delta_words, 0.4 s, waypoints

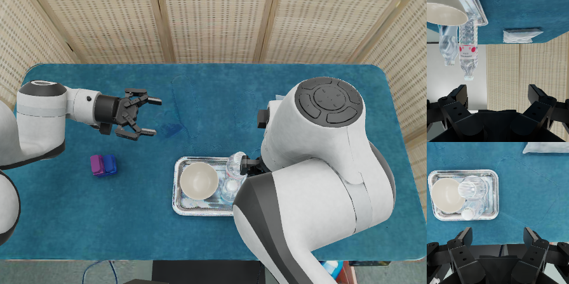R 123 573 147, 1 100 1, 100 -1 -4, 72. L -157 662 334, 98 16 -9, 9 0 100, 85. Camera 867, 0 93 36, 100 0 0

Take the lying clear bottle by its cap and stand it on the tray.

R right 2 near 3 ccw 1 close 1 L right 0 close 1
